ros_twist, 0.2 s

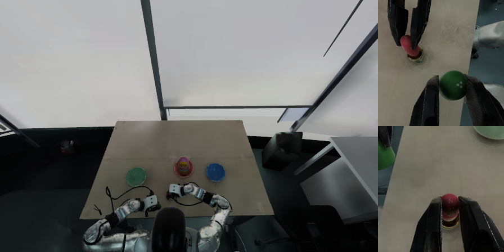R 252 61 75, 0 85 -53, 100 -1 -1, 17. L 180 109 116, 19 -68 -71, -96 -27 1, 24. Camera -46 -45 1077, 65 -2 -76, -1 -100 2

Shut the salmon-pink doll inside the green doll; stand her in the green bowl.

right_twist: {linear: {x: 0.003, y: -0.001, z: -0.043}, angular: {x: 0.00, y: 0.00, z: 0.00}}
right_gripper: {position: 0.003}
left_twist: {linear: {x: 0.000, y: 0.000, z: 0.000}, angular: {x: 0.00, y: 0.00, z: 0.00}}
left_gripper: {position: 0.014}
